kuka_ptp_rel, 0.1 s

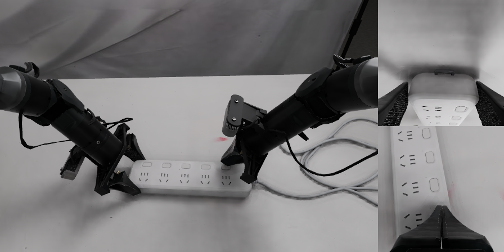R joints 1 114 -63 53 38 -101, 353 -70 52, 13 56 -82, 98 -22 1, 0. L joints -10 120 -65 -46 46 -66, 339 121 21, -2 -52 -86, 100 -2 -2, 73. Camera 10 -8 465, 73 3 -68, 2 -100 -2

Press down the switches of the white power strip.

R: PTP_REL {A1 -0.11, A2 0.81, A3 1.17, A4 2.08, A5 -1.00, A6 -2.68}
L: GRIP(32.2)
